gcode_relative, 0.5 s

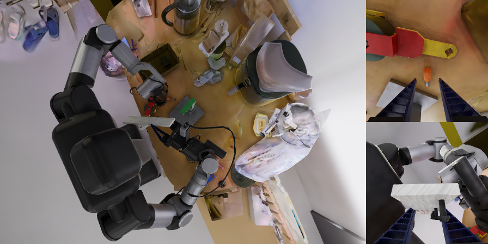R 213 48 324, -45 89 7, 74 41 -54, 46. L 300 174 38, 9 -6 -99, 57 82 0, 47. Camera 281 -58 1347, 3 5 -100, 90 -44 1

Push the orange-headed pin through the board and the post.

T1 G91 G1 X0.0 Y0.0 Z0.0 A0.0 B0.0 C0.0 S0.0
T2 G91 G1 X0.7 Y-0.5 Z-13.3 A0.0 B0.0 C0.0 S45.7
